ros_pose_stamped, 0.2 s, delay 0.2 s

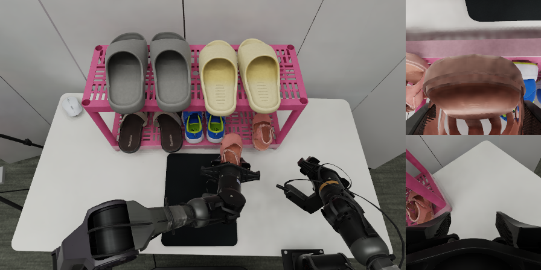R 255 -350 173, 68 -23 -70, -53 -82 -24, 71. L 289 -97 141, 75 -13 -65, 12 99 -7, 58. Camera 2 -3 866, 46 -1 -89, 0 -100 1
right_pose: {position: {x: 0.2547, y: -0.3499, z: 0.1733}, orientation: {x: -0.870, y: 0.304, z: -0.389, w: 0.002}}
right_gripper: {position: 0.0713}
left_pose: {position: {x: 0.2889, y: -0.0970, z: 0.1407}, orientation: {x: 0.041, y: 0.907, z: -0.056, w: 0.416}}
left_gripper: {position: 0.0577}

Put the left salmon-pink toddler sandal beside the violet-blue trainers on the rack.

right_pose: {position: {x: 0.2543, y: -0.3513, z: 0.1760}, orientation: {x: -0.867, y: 0.309, z: -0.391, w: 0.001}}
right_gripper: {position: 0.0724}
left_pose: {position: {x: 0.3398, y: -0.1234, z: 0.1500}, orientation: {x: 0.071, y: 0.908, z: -0.058, w: 0.408}}
left_gripper: {position: 0.0182}
